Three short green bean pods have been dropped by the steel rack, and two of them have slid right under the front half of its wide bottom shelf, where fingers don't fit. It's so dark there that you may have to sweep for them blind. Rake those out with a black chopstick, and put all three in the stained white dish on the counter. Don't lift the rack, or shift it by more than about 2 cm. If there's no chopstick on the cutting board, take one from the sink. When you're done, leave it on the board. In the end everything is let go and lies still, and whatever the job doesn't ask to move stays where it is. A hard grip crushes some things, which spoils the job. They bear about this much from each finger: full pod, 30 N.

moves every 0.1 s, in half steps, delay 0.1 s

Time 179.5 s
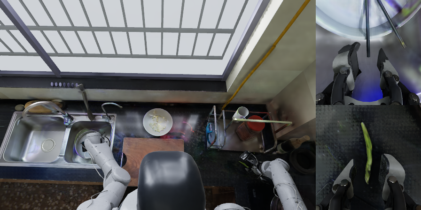C564 R641829299481596520574500568038e635723224 L402853347496597525483475595027e449761272

R502514504 L507528507e484486521
R498510502 L506520503
R498506502500502500495 L504512504500500498495
R500504498500500500495 L502508500500500498495
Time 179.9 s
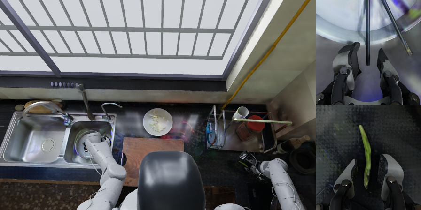C564 R641831300481596520574500568034e634725225 L403858348498597524481476595026e445759276

R500504498500500500494e503490508 L502504500500500498494
R502504498500500500494e505488510 L500502500500500500494
R506500499500500498494 L502500500500500500494
R506500501500500500494 L502500500500500500494
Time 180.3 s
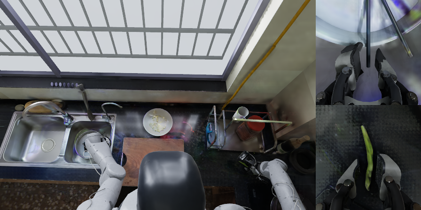C564 R641832300481596520574500568026e634724226 L403859348499597525481476595018e445759276

R502500500500500500494 L504502500500500500494
R500502500500502500494 L504502500500500500494
R498502498498500500494 L502502500500500500495
R500502498498498500494 L502500500500500500495
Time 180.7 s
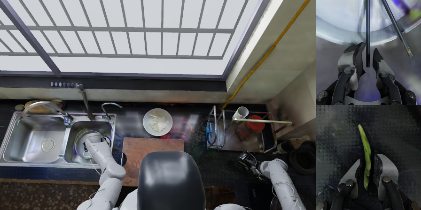C564 R641832300481596520574500567018e634724226 L403859348499597525481476595010e445759276

R500500502500500500494 L500500500500500500495
R500500500500502500494 L500500498500500500495
R500500500500500500495 L500500498500500500495
R500500500500498500495
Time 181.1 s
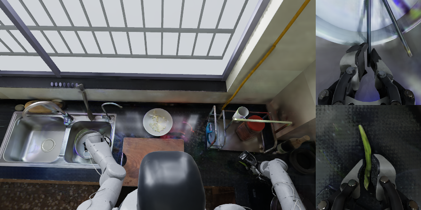C564 R641832300481596520574500567009e634725226 L403859348499597525481475595004e445759276

R500500500500500500495
R500500500500500500495 L500500500500500500507
hold
hold
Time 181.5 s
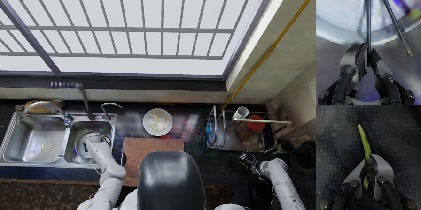C564 R641832300481596520574500568004e634723227 L403859348499597525481475595004e445759276

hold
R500500500500500500507
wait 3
R489470487 L506480499501500486500
R476446478502498500500 L512460499502500474500
R487460471495492494500 L496470500501500486500
R455480466493488489500 L496464498501500486500
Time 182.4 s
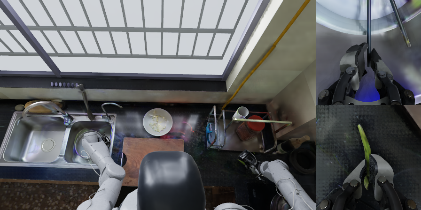C564 R638826300480595524575499566004e637707234 L405854348510596525479477595005e444759276

R399482491505490492500 L512444499502502472500
R359480500510490495500 L502420500502502472500
R357484500510490495500 L498412498502502472500e485490511
R354484503510490497500 L493414493503514484500e491492511
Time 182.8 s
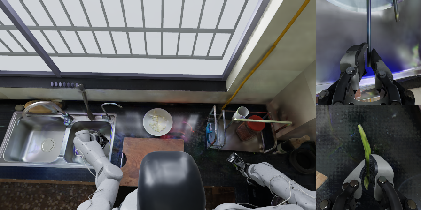C564 R619823297486596526571491570004e635695241 L408842348529592525476482595005e441759276

R352486505510490499500 L489414493507522491500
R350488505510490499500 L485438485509536509500
R348486509510492499500 L511448489513544507500e559416579
R347482521512496501500 L517458490513548511500e552450540
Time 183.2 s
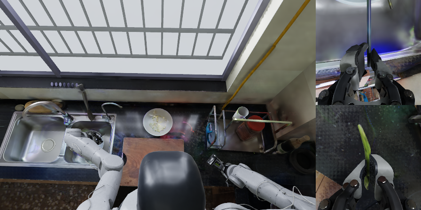C564 R593821298490595530563483576004e635708235 L404829344532592521498479598005e445750286

R333474545516498505500e426718438 L497468486510544521500
R381474541513498511500 L495480492505524514500
R450484520507500509500 L500492500
R494496505
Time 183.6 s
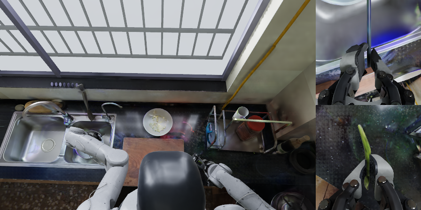C564 R570818302489592536561478576004e627740222 L404824342527594519523475594005e452745290

hold
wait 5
R456490524504496498500 L490496505507504511500
R412480548508494495500 L481494508514508523500
R379472567510494499500 L478494504514508527500e533534465
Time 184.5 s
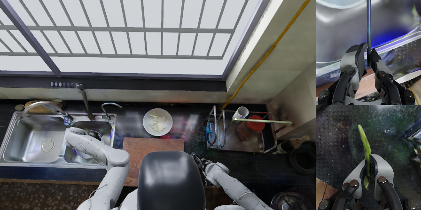C564 R565817305491592538560475576004e623746224 L403823343523595522527472592005e454745289

R380474571510492501500 L478496502512508527500e528544455
R385480580510492501500 L474498498511510529500
R393486588508494497500 L476496500513510529500
R400490597508494497500 L478496502515510529500e522536452
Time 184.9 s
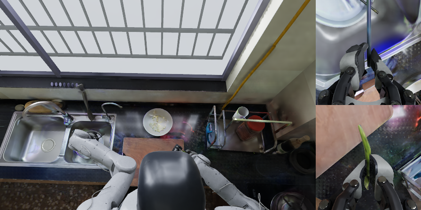C564 R544813319491590543555469577004e605764238 L398821344506595531539469587005e460751282

R405494605508494499500 L480496502514510527500e515542444
R415500610506496499500 L486502495506506518500
R418502614504496500500 L496504496
R420502615504496498500
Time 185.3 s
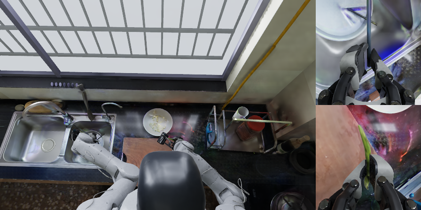C564 R526813340491588547552464578004e587768256 L395820345494592539547469582005e463756275

R420502615506496497500 Le488516483
R421502611506496497500 Le486520479
R423504609504496496500 L495504494
R436518592
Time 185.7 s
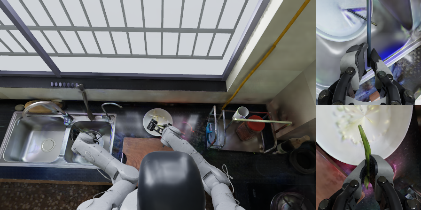C564 R510815363491586550549461578004e569763272 L395821345493592539548469582005e462758273

R448528577502498498500
R470548549
R485558529
R495550512 Le489514485
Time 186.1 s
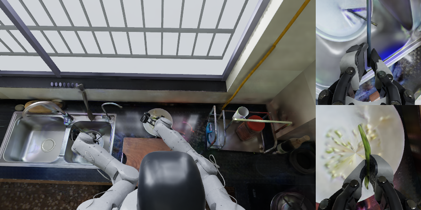C564 R501822377491586551548459578004e554754282 L395820345493592539548469582005e462759273

R500534504 Le489514485
R500516502
R502506500
hold
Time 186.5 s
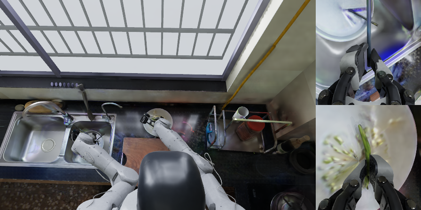C564 R500828378491586550548459578004e548751283 L395821344493592538548469582005e461760271

hold
hold
hold
hold
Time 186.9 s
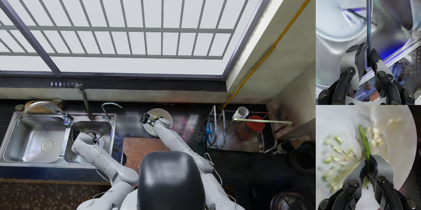C564 R500828378491586550548459578004e548751284 L395821345493592539548469582005e460760271

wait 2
Le484516479
Le466530461
L498502496e456534452
Le451532450
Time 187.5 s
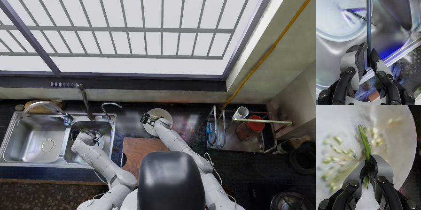C564 R500828378491586550548459578004e548751284 L395820345493592539547468583005e457763267

L504502498e443530447
L508504495e435530441
L510506495e428526440
L510506495e423520441
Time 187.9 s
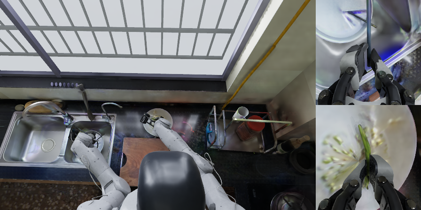C564 R500828378491586550548459578004e548751284 L393820345492592539547468582005e448768259

L512508495e419514443
L511510493e415508443
L511510491e411502448
L511512489e409496450
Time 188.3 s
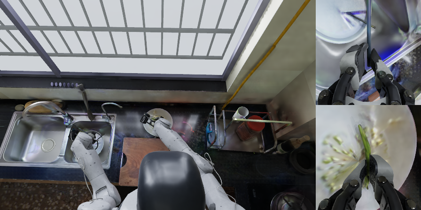C564 R500828378491586550548459578004e548751284 L394819346493591540547468582005e437770252

L509512489e464498477
L509512489e462496479
L516504499499498494500e485498491
L501504494e466496483
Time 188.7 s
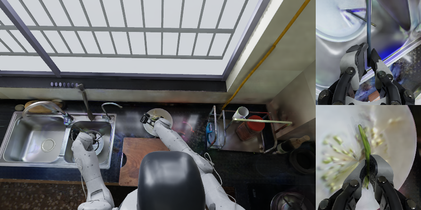C564 R500828378491586550548459578004e548751284 L394820345493592539548469582005e430770248

L510502501e498500498
Le481498492
L510500501e506500503
L496502496e487498493
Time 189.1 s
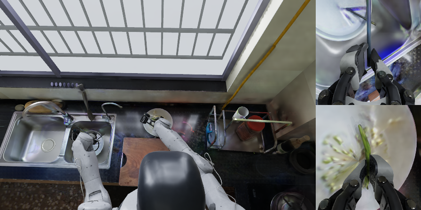C564 R500828378491586550548459578004e548751284 L395820345493592538548469582005e428770247

L506500503e508502505
L494500499e488498495
L506500501e510502505
L496502496e490498495
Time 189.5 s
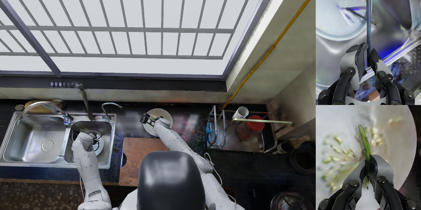C564 R500828378491586550548459578004e548751284 L395820345493592538548469582005e428770247

L506500501e510502505
L494500497e490498495
L506498503e510502505
L496500498e490498495
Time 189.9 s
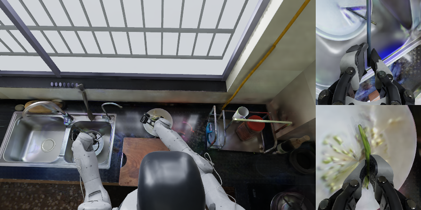C564 R500828378491586550548459578004e548751284 L395821345493592538548469582005e428770247

L506500501e510502505
L494502497e490498495
L506500501e510502505
L496502496e490498495
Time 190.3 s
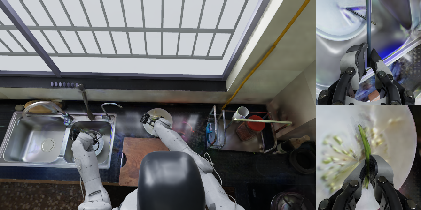C564 R500828378491586550548459578004e548751284 L395820345493592538548469582005e428770247

L506500501e510502505
L494500499e490498495
L504498504e510502505
L496502496e490498495
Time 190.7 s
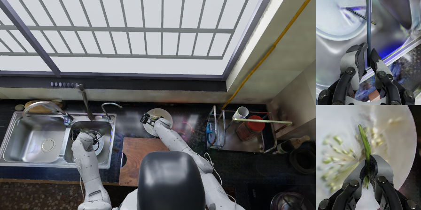C564 R500828378491586550548459578004e548751284 L395820345493592538548469582005e428770247

L506502501e512502505
L494502497e490498495
L506498503e510502505
L494500497e490498495
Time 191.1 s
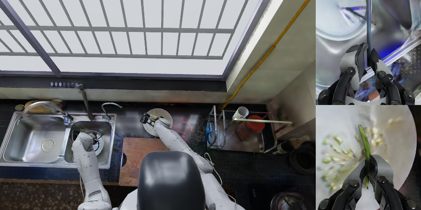C564 R500828378491586550548459578004e548751284 L395821345493592538548469582005e428770247

L506500503e510502505
L494502497e490498495
L506500501e510502505
L496500496e490498495
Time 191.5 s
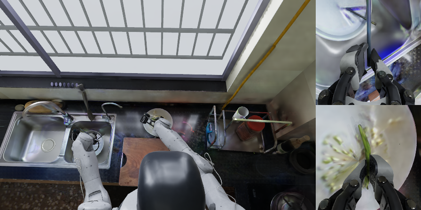C564 R500828378491586550548459578004e548751284 L395821345493592538548469582005e428770247

L506498503e510502505
L494500499e490498495
L506500501e510502505
L496502496e490498495
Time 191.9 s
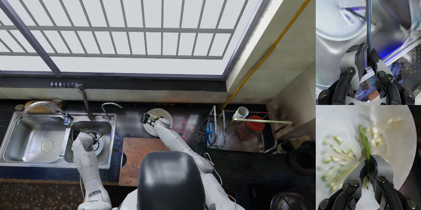C564 R500828378491586550548459578004e548751284 L395820345493592538548469582005e428770247

L506500501e510502505
L494502497e490498495
L506500501e510502505
L496502496e490498495
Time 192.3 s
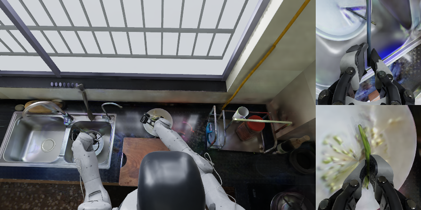C564 R500828378491586550548459578004e548751284 L395821345493592538548469582005e428770247

L506500503e510502505
L494500499e490498495
L506500501e510502505
L494502497e490498495
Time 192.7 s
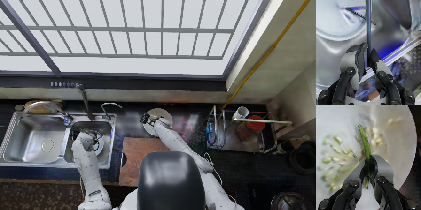C564 R500828378491586550548459578004e548751284 L395820345493592538548469582005e428770247

L506500501e510502505
L494500497e490498495
L506500503e510502505
L494500499e490498495
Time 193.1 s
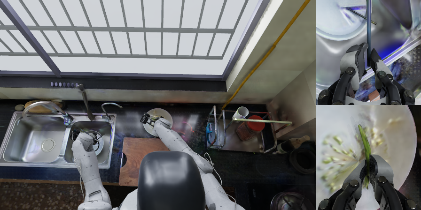C564 R500828378491586550548459578004e548751284 L395821345493592538548469582005e428770247

L506500501
L494502497
hold
hold
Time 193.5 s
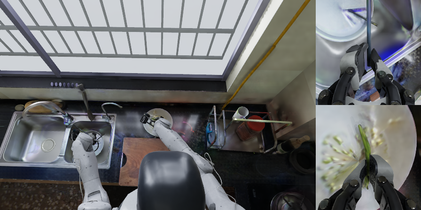C564 R500828378491586550548459578004e548751284 L395821345493592538548469582005e427770246

hold
hold
hold
hold
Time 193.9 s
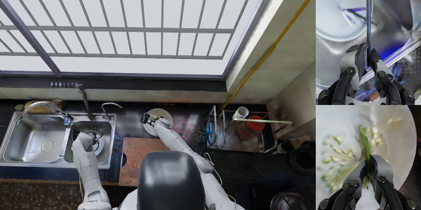C564 R500828378491586550548459578004e548751284 L395820345493592539548469582005e427770246

hold
R500500500502500500519 L536492479505520508500
R500498500502500500519 L571484460512540517500
R500500498500500500517 L604486447510546517500
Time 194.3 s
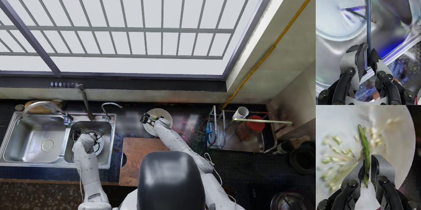C564 R500827378492586551548459577014e549751283 L399819343493591542557469576005e427770241

R502500498500500500507 L616488444508544517500
R507464489 L626488449503536514500
R510430479 L634490448499526508500e511494439
R516422458497504506500 L643490455496520504500e512496459
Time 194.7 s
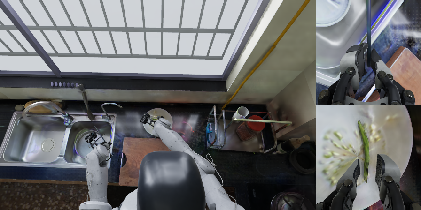C564 R501823376492586550548459578026e552753282 L422816332495588547578474556005e432771225

R526434435491510509500 L643492457495516507500
R538460410485518511500 L649490459494514505500
R543480396481522516500 L651488459494516503500
R546492388479522516500 L637498462494516503500e571502486
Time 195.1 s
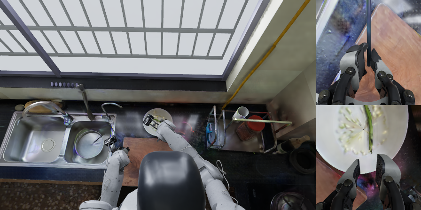C564 R507811361491590544557469576026e564761275 L450815323495590544585481549005e437771219

R548492387479524516500 L626506467496514502500e589498482
R546492386479524516500 L590532472494508499500
R548492385479524516500 L555550481496506498500
R569490396482520506500 L521544490e535492485
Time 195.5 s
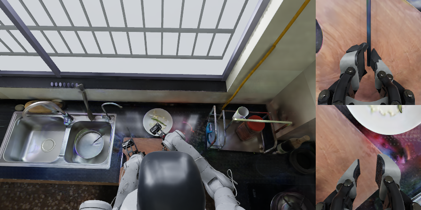C564 R514810337485594530574491567026e578766266 L471818318497591542589483542005e449771216

R561488394483522508500e617456484 L511530493e535492487
R539492438490512505500 L502514498
R519496484 L500508498
hold
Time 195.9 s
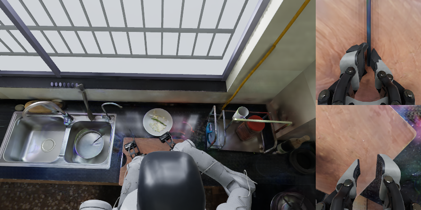C564 R523808321484596522581501558026e598759265 L473823317497591541589484542005e453770214

Re509486511
Re509486511
R502498502
hold
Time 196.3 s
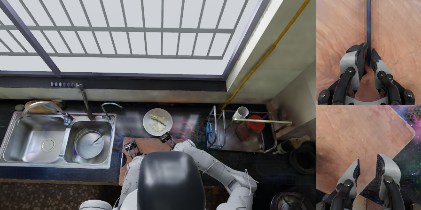C564 R523808321483596522581500559026e599758266 L473824317497591541589484542005e453770214

hold
hold
hold
hold
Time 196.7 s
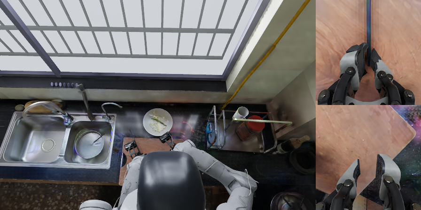C564 R523808321483596522581501559026e599758266 L473824317497591541589484542005e453770214

hold
hold
L500502500492500497500
L500504498486500495500
Re512478519 L497498506490500495500
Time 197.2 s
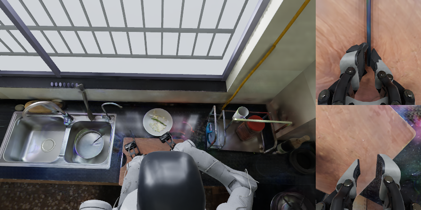C564 R523808321483596522581501559026e600757266 L473825316499593537589484543005e453770216

Re516470525 L499498506492500495500
R507498505 L498498504496500498517
L500496504498500500517
R459510496504502502500 L494460501508500503515
